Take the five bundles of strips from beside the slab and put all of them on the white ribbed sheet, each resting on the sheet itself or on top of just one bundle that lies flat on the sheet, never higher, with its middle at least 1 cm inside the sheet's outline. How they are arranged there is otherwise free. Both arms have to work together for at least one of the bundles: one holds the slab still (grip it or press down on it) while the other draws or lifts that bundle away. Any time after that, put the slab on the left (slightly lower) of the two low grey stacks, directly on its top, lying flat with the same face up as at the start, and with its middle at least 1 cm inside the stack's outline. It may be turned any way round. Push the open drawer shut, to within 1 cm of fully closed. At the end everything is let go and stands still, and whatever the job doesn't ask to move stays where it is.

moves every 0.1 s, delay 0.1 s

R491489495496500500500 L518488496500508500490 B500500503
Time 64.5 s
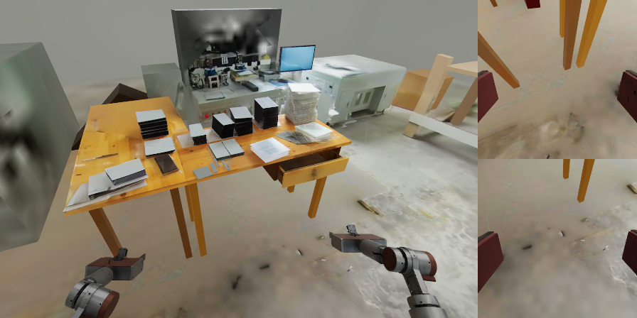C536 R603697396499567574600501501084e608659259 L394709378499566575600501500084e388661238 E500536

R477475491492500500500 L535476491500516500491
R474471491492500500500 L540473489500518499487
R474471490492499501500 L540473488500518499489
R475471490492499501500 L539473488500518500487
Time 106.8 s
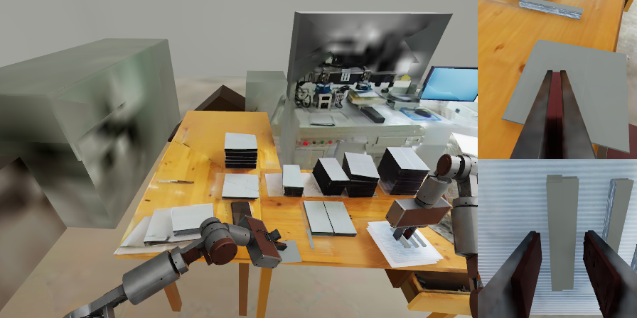C536 R637673370500600500600500509028e629635299 L539678365574563524531500405000e418645296 E500536

L499502499
hold
L499502499
R500486500 L499502499
R500472500
R487461501500503500500
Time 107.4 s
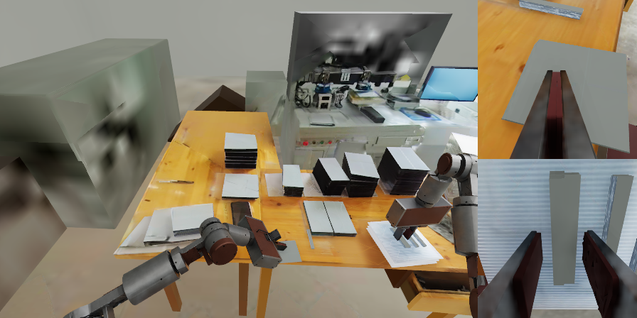C536 R636668370499600499600501509027e628633301 L539678365574563524531500405000e418645296 E500536

R475456502500506500500
R484474502501504500500
R496494501 L499502500
hold
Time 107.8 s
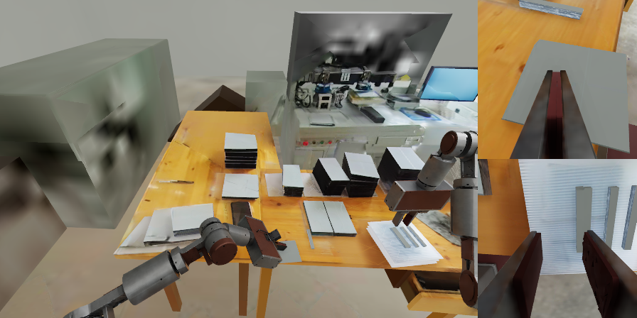C536 R630656371499600501600501504027e624630306 L539678365574563524531500405000e418645296 E500536

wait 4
L499502499
R486506503e490502502
R450519511499502500500e466508505
R407532515498503500500e438512506 L500502499
R378536511499503500500e420514501 L500502499
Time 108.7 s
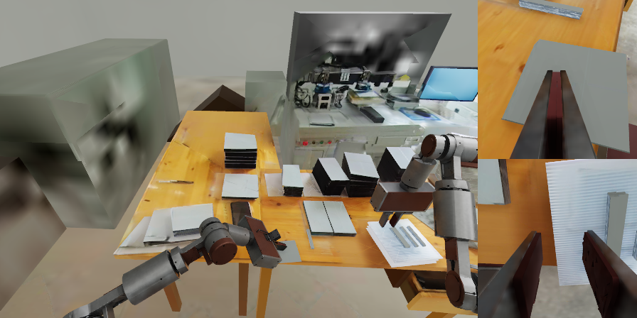C536 R610663375499600499600501499027e612632307 L538678365574563524531500405000e418645296 E500536

R371532503500502500500e417511495 L499502499
R387522495501501500500e428506491
R427511494e454502492
R470504497e482500496
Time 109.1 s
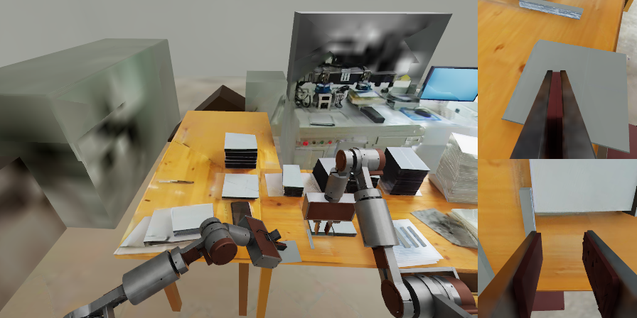C536 R563673375500600500600500497027e585635306 L539678365574563524531500405000e418645296 E500536

R495500499 L499502500
L499502500
L499502499
L499502499
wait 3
L499502500
R501506500500501500500
R502511501
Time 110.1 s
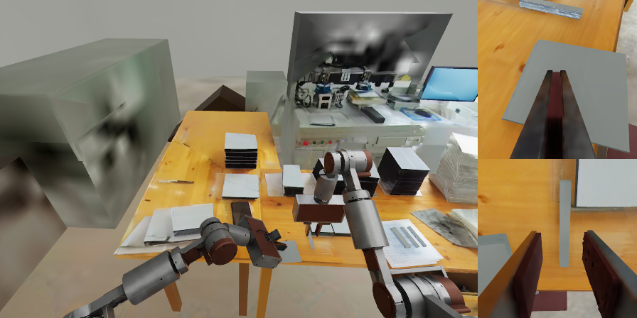C536 R562674375500600500600500496027e582636304 L539678365574563524531500405000e418645296 E500536

R502512501 L499502499
R502513500501501501500 L499502499
R501513500 L499502500
R500513499 L499502500
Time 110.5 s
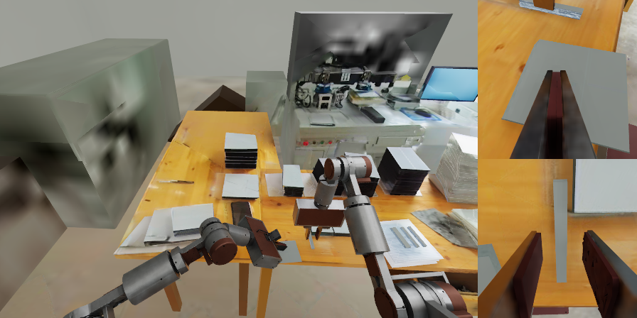C536 R563680375499600501600501495027e582637303 L539678365574563524531500405000e418645296 E500536

R500507500500500500473 L499502499
R500502500499500500473 L499502499
R500500500500500500492 L499502499
R500500500500500500493
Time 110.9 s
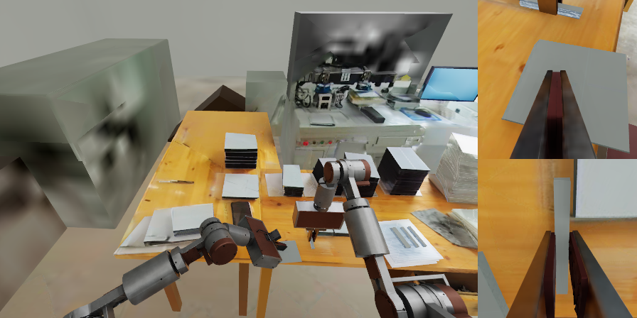C536 R563682375499600501600501495008e583638302 L539678365574563524531500405000e418645296 E500536

R500500500500500500493
R500486500
R500472500
R512462499500496500493 L499502500
R525456499500493500493
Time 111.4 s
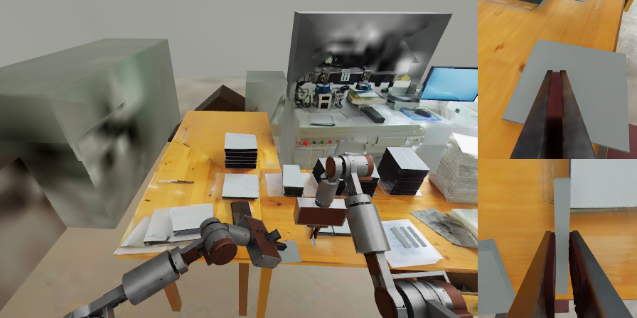C536 R567670374499600500600501499008e584635305 L539678365574563524531500405000e418645296 E500536

R518475500500497500493 L499502499
R505494501
L500502499
hold
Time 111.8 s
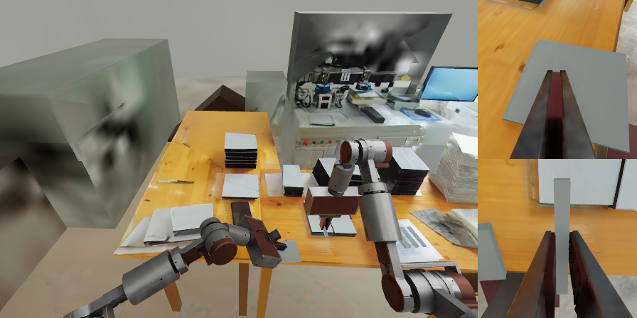C536 R571665375499600500600501501008e592634308 L539678365574563524531500405000e418645296 E500536

L499502500
L499502500
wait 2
R512502500e508502500
R546507501499498500493e530504499
R584510501499497500493e556506496 L499502499
R607507496499497500493e571505491 L499502499
R612502490500496499493e573502486 L499502500
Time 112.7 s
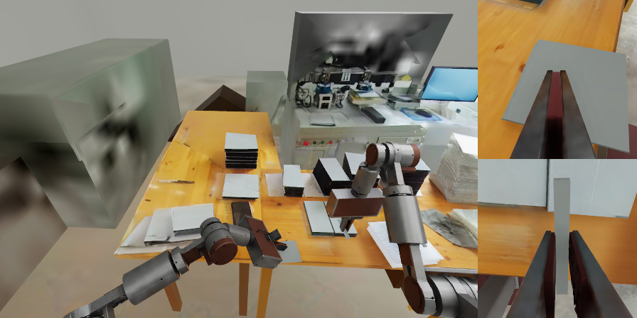C536 R601668374499600499600501506008e606635305 L539678365574563524531500405000e418645296 E500536

R596498487501497499493e563499484 L499502500
R561497489e540498488 L499502499
R525499495e516499495 L499502499
R505500499 L499502500
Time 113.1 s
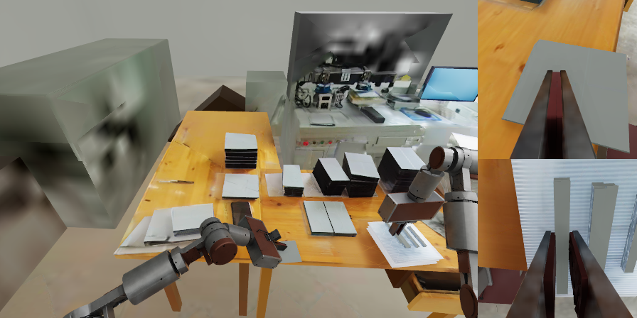C536 R629667370500600500600500508008e626635301 L539678365574563524531500405000e418645296 E500536

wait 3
L499502499
L499502499
L499502499
hold
R499505499501499500493 L499502500
R498511499 L499502500
R499513499
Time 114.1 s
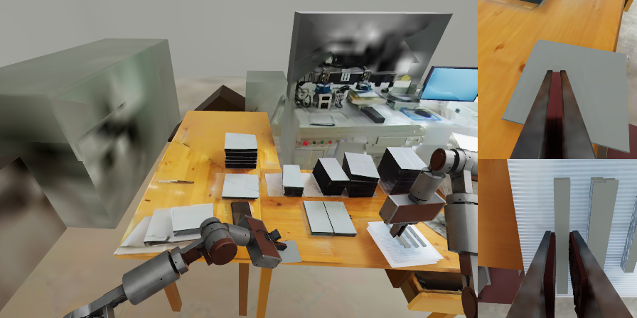C536 R629669370500600501600500509008e626636300 L539678365574563524531500405000e418645296 E500536

R500513499
R500509500 L499502499
R500504500
R500502500500500499514
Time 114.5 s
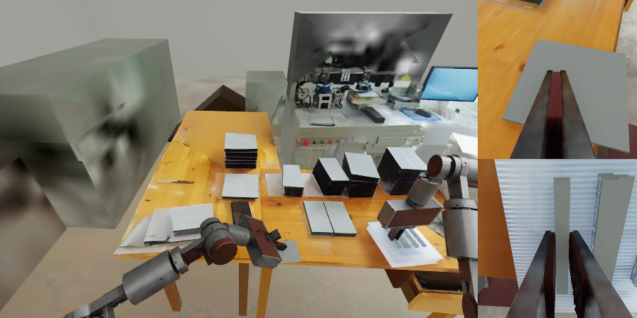C536 R629672370500600501600500509008e626637298 L539678365574563524531500405000e418645296 E500536

R499501500500500499510 L500502499
hold
L499502500
L499502500
